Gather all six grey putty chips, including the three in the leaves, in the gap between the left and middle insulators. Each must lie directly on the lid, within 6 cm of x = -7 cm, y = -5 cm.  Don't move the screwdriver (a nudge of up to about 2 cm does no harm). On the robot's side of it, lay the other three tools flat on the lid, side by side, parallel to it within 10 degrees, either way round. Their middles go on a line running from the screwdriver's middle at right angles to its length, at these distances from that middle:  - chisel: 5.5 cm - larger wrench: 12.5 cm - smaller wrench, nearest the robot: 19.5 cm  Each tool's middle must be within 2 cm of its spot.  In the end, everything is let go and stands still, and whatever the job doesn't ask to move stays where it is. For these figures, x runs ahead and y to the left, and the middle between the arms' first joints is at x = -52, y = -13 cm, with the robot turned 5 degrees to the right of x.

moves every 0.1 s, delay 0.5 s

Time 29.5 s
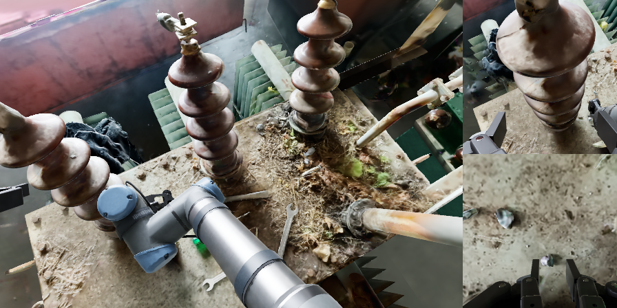C567 R444711280500600500530500405028 L403611281497587549600502503087

R500508499
R501506499
R501503499500500500471
R500502500500500500471
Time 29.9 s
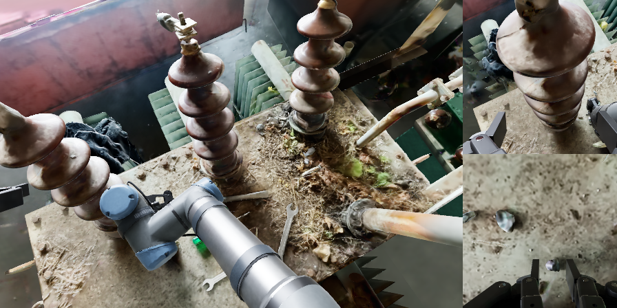C567 R443714280500600500528500404028 L403611281497587549600502503087

R500501500500500500471
R500501500500500500485
R500501500500500500486
R500501500500500500486
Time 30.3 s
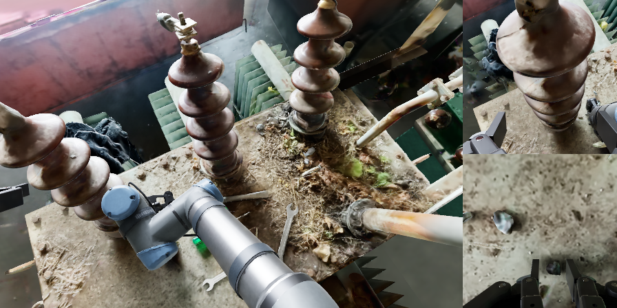C567 R443716280500600500528500404028 L403611281497587549600502503087

R500495500
R500489499
R500489499
R500486501
R500485501
R499481501
R499487500
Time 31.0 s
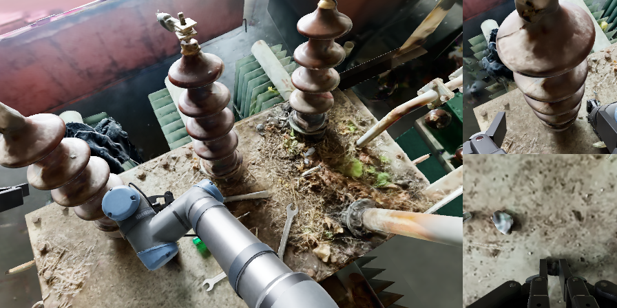C567 R443715280500600500528500404014 L403611281497587549600502503087

R499493500
R500498500
hold
hold
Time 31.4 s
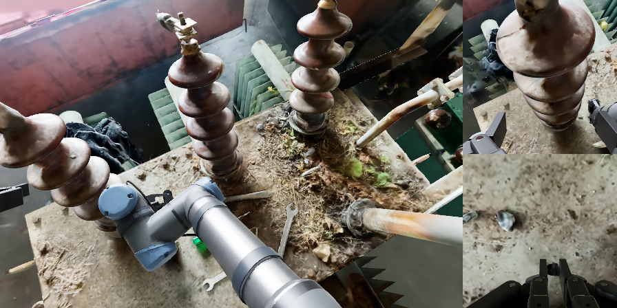C567 R443711280500600500528500404014 L403611281497587549600502503087

R514498515500510500490
R543498540500529500490
R556498550500537500490
R538499532500525500490
R511499510500507500490
hold
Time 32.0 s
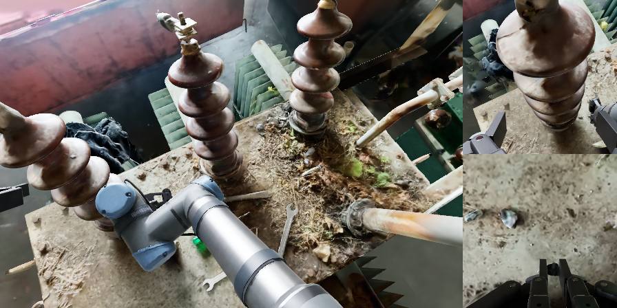C567 R444709281500600500527500404014 L403611281497587549600502503087

hold
hold
hold
R500506500
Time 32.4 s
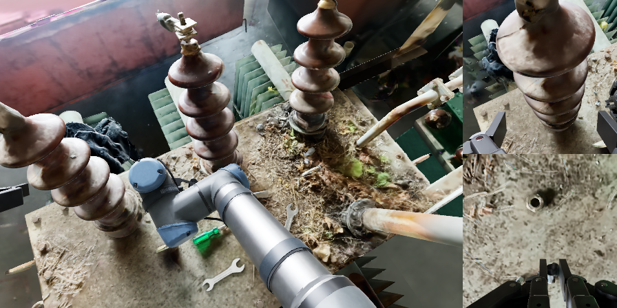C567 R458708294500600500494500400014 L403611281497587549600502503087

R500511500
R500511500
R500511500
R500512500
R501514499
R501511499
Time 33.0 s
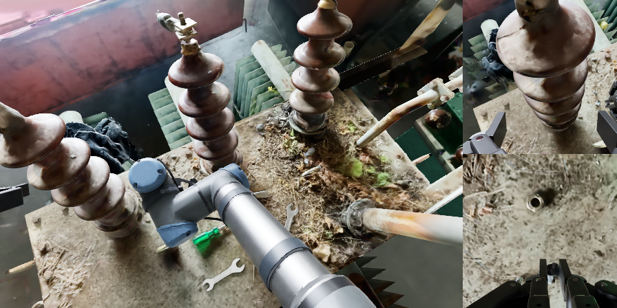C567 R458709294500600500494500400014 L403611281497587549600502503087

R501509499
R500506500
R501504499
R501502500500500500514
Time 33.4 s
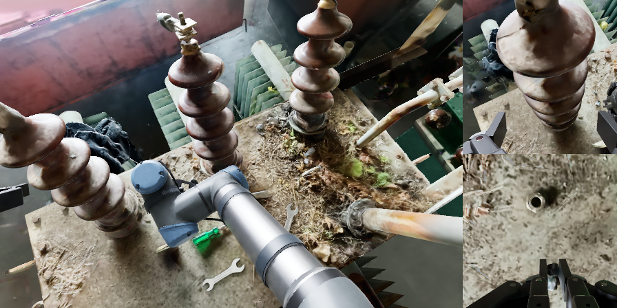C567 R458712294500600500494500400014 L403611281497587549600502503087

R500502500500500500511
R500501500500500500511
R500501500500500500506
R500495500
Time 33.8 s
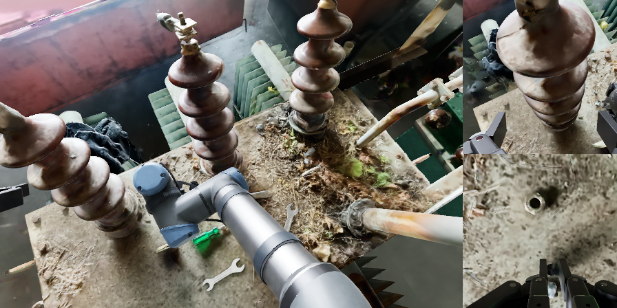C567 R458715294500600500494500400014 L403611281497587549600502503087

R500489500
R500483500500500500511
R500482501500500500511
R500482500500500500511
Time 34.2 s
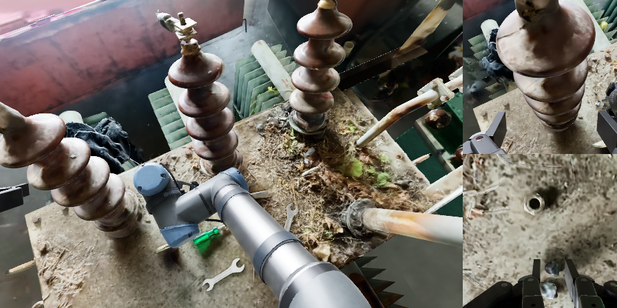C567 R458715294500600500494500400025 L403611281497587549600502503087

R500488500
R500494500
hold
hold
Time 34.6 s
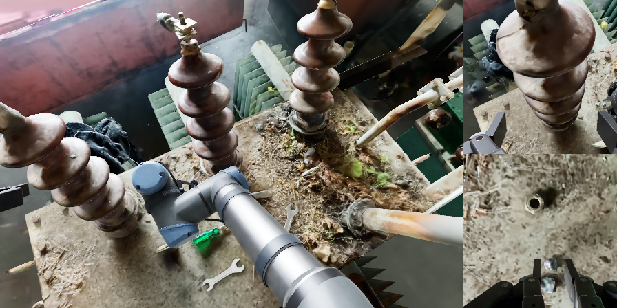C567 R458712293500600500494500400030 L403611281497587549600502503087

R515494502500504500500
R552485505500513500500
R596476501500524500500
R620475491500530500500
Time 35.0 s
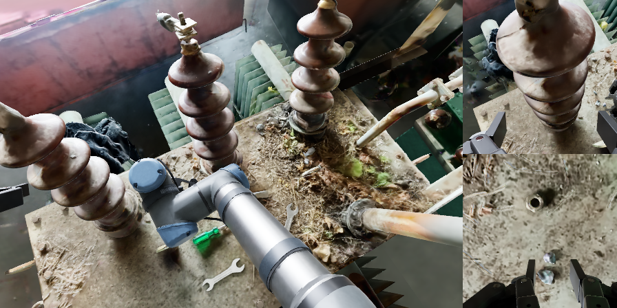C567 R458708293500600500494500400036 L403611281497587549600502503087

R611481481500529500500
R577489481500521500500
R535496488500510500500
R509499496
hold
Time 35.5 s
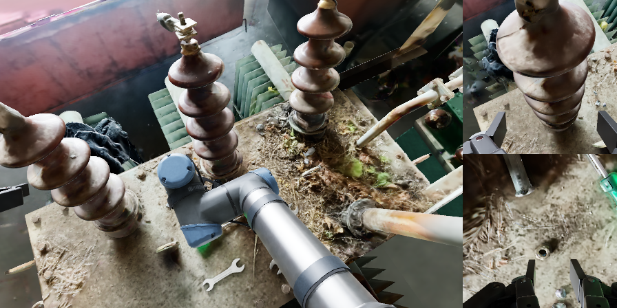C567 R480703294500600500476500403036 L403611281497587549600502503087

hold
hold
R507501508500503500500
R525502531500511500500
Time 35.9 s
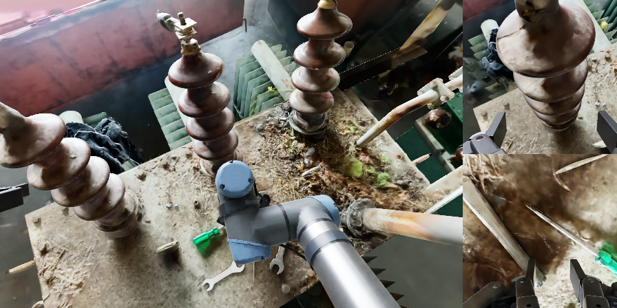C567 R505699289500600500454500411036 L403611281497587549600502503087

R553504561500522500500
R583507585500531500500
R609511591500537500500
R626514584500538500500
R629516567500536500500
R613515548500529500500
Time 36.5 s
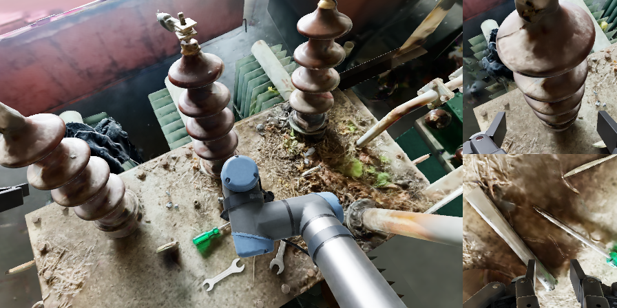C567 R510699295500600500447500415036 L403611281497587549600502503087

R577511527500520500500
R536505512500509500500
R509501503
hold
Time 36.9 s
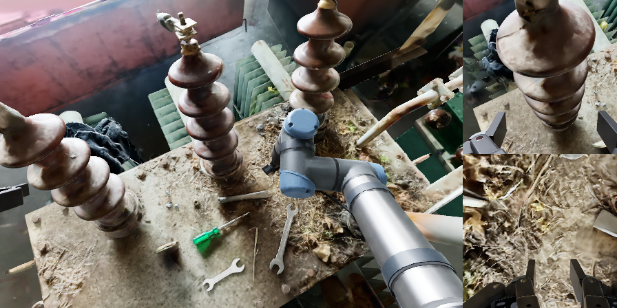C567 R549703325500600500416500446036 L403611281497587549600502503087

hold
hold
R500506499500503500500
R500512499500506500500
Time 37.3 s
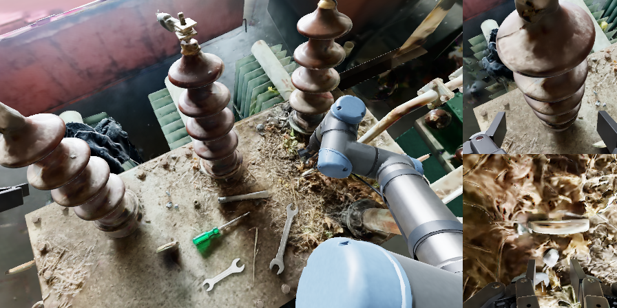C567 R575707334500600500406500467036 L403611281497587549600502503087

R500511499500505500500
R500510499
R500510499
R500510499
R500508500
R500507500
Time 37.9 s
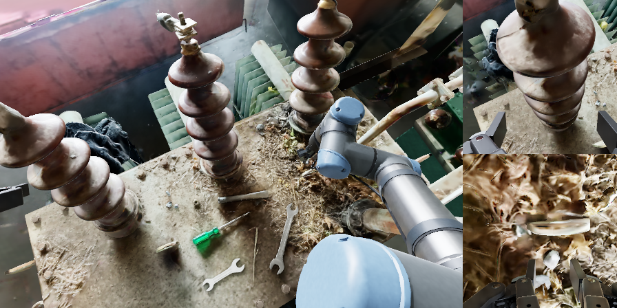C567 R575709334500600500405500470036 L403611281497587549600502503087

R500507500
R500505499
R500503499500500500464
R500502499500500500464
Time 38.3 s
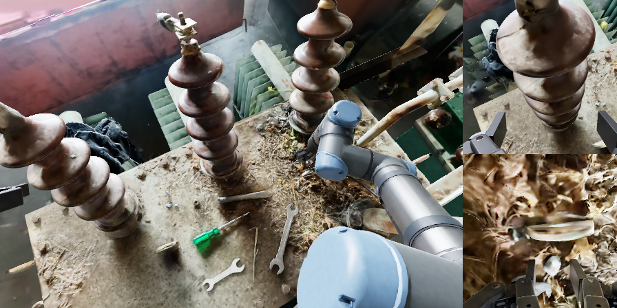C567 R575712334500600500404500471036 L403611281497587549600502503087

R500502499500500500464
R500501499500500500478
R500501499500500500483
R500501499500500500483
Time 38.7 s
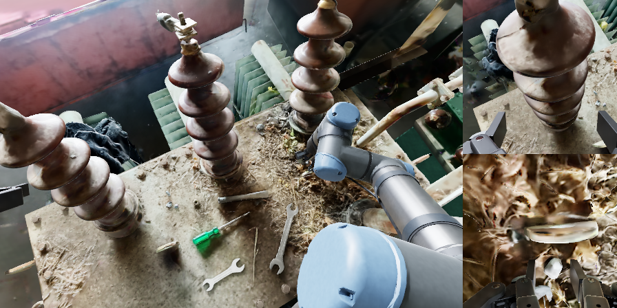C567 R575714334500600500404500471036 L403611281497587549600502503087

R500501499500500500483
hold
hold
hold
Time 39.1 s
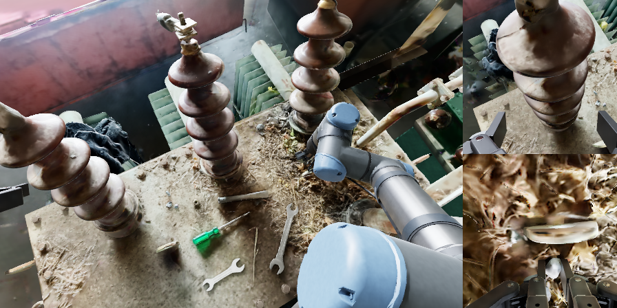C567 R575714334500600500404500471017 L403611281497587549600502503087

hold
R500494499
R500488499
R500489499
R501487502
R501486501
R501481501
R501487501
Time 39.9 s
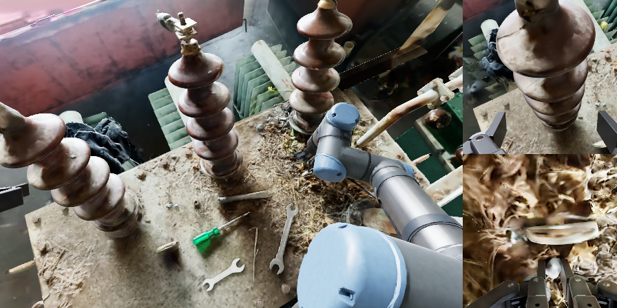C567 R574714334500600500404500471017 L403611281497587549600502503087

R501493502
R501497502
R500498501
hold
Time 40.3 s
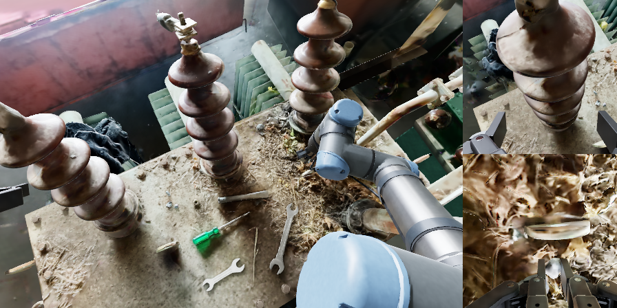C567 R574709334500600499404500471017 L403611281497587549600502503087

hold
hold
hold
R489497498
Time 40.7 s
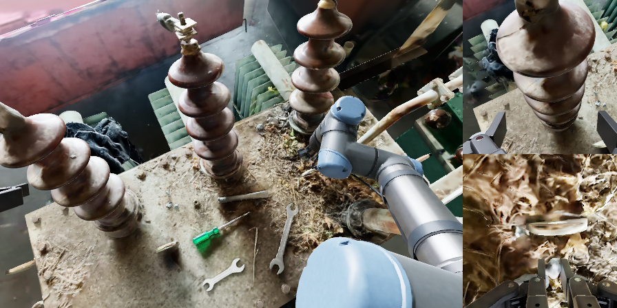C567 R575707334500600500404500471017 L403611281497587549600502503087

R461490491
R424481478
R394475462500501500490
R381472446
R383473434
R398477429
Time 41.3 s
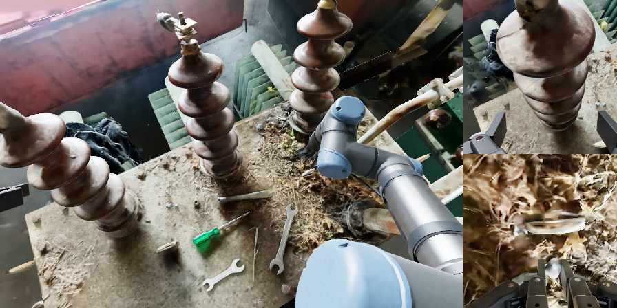C567 R572706334500600500404500471017 L403611281497587549600502503087

R423483437
R453490456
R480496479
R495499494
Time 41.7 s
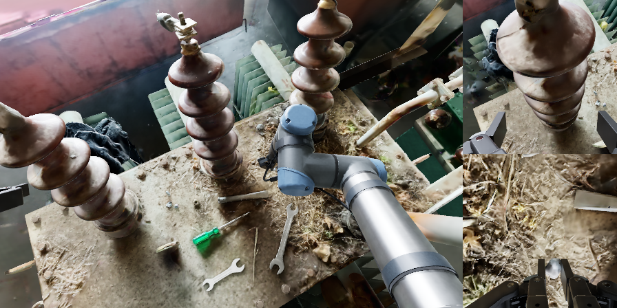C567 R535697320500600500404500472017 L403611281497587549600502503087

hold
hold
hold
hold
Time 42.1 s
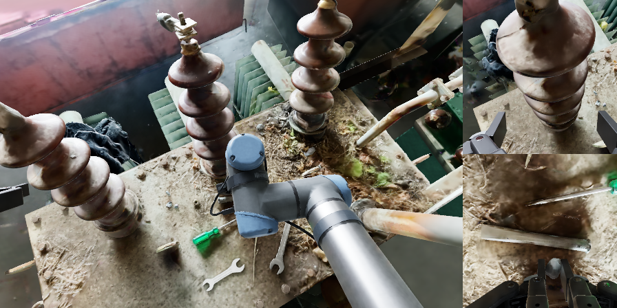C567 R509691300500600500404500472017 L403611281497587549600502503087

R489503500
R461511499500497500490
R424523495500492500490
R396533485500489500490
R387539473500488500490
R398537467500490500490
R429528472500492500490
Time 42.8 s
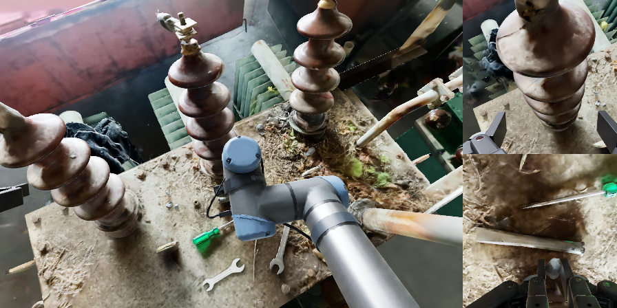C567 R506692299500600500404500472017 L403611281497587549600502503087

R467513486500496500490
R492504497
hold
hold
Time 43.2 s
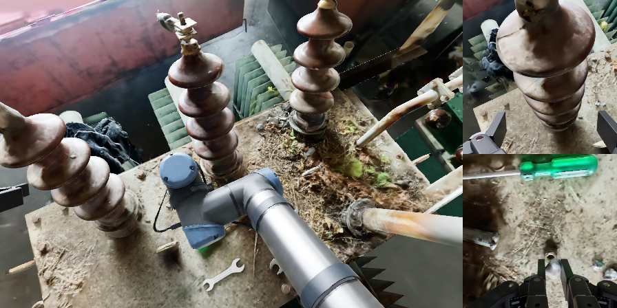C567 R471703293500600500409500460017 L403611281497587549600502503087

hold
hold
R500507500
R500512500
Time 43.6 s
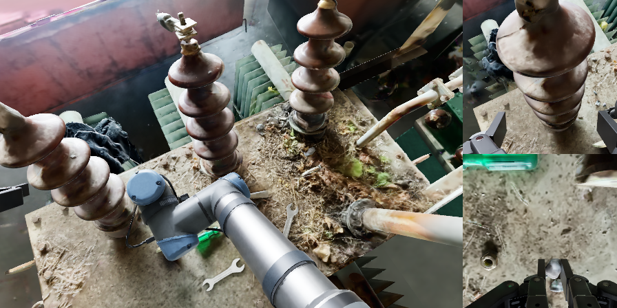C567 R458708287500600500411500455017 L403611281497587549600502503087

R501511500
R501510499
R501510499
R500513499
R500511499
R500508499
R501505498
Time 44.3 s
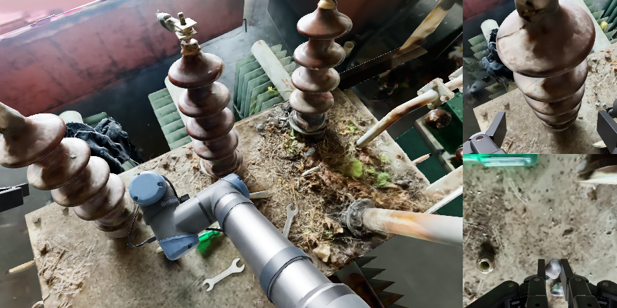C567 R458711288500600500411500455017 L403611281497587549600502503087

R501503499
R501502499500500500514
R500501499500500500511
R500501499500500500511
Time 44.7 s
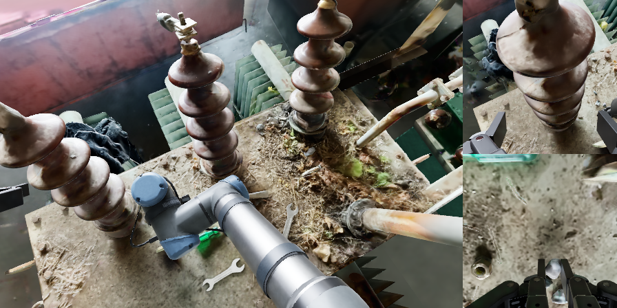C567 R458715288500600500411500455017 L403611281497587549600502503087

R500501499500500500506
R500495499
R500489499
R500483499499500500538
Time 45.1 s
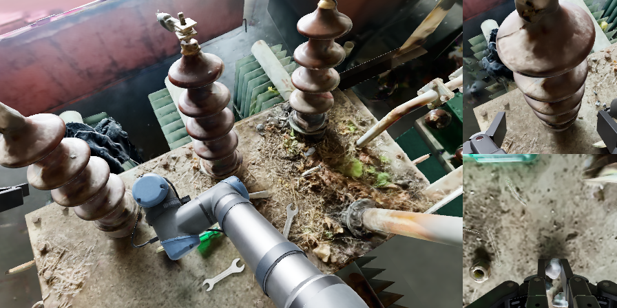C567 R458715288500600500411500455019 L403611281497587549600502503087

R499481501500500500538
R499481501500500500537
R500488501501500500526
R500494501500500500515
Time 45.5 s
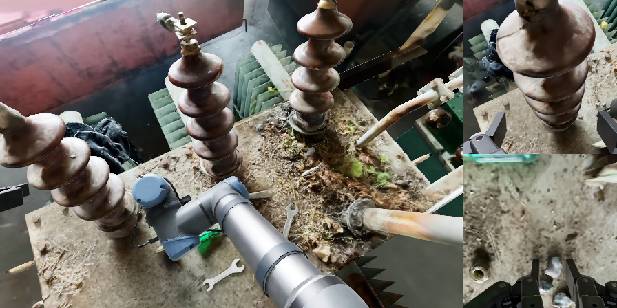C567 R458715288500600500411500455028 L403611281497587549600502503087

hold
hold
hold
hold
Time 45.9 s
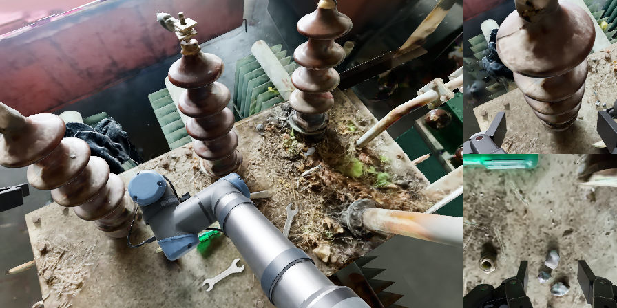C567 R458709288500600500411500455056 L403611281497587549600502503087

R515494502500501500500
R555484504500503500500
R601474499500506500500
R625473488500508500500
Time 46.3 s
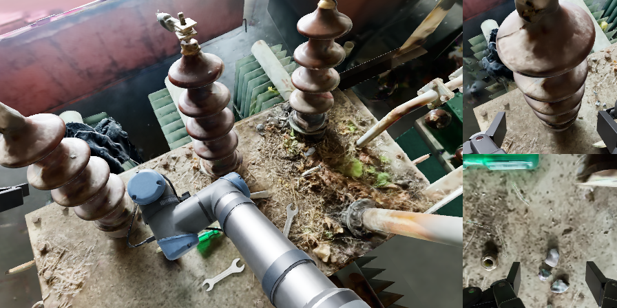C567 R458709288500600500411500455065 L403611281497587549600502503087

R615481477500507500500
R579491477500505500500
R537497486
R509500495
hold
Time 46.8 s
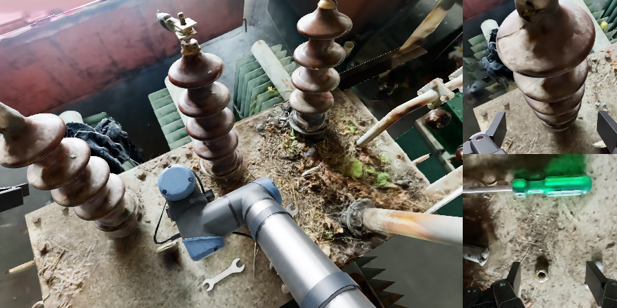C567 R481702288500600500409500459065 L403611281497587549600502503087

hold
hold
R504500508
R517500533
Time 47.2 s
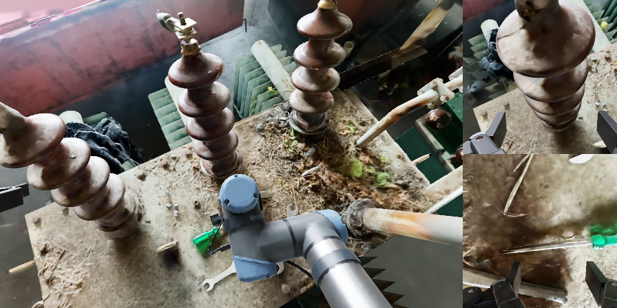C567 R507699281500600500407500465065 L403611281497587549600502503087

R538500567500498500500
R563503595
R587507608500497500500
R609513608500497500500
R576511567
R581514557
R586517550500498500500
